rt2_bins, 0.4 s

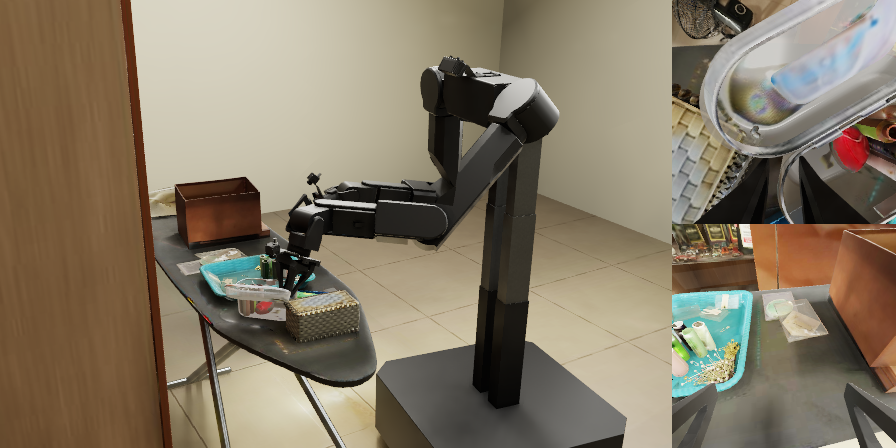R 449 -239 107, 93 -2 -36, -3 -100 -2, 99. L 601 168 80, 37 22 -90, 50 -87 -1, 23. Camera 1033 1686 823, -32 -88 -34, -94 34 0

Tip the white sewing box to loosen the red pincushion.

0 128 128 128 128 128 128 2 128 128 121 128 128 130 196
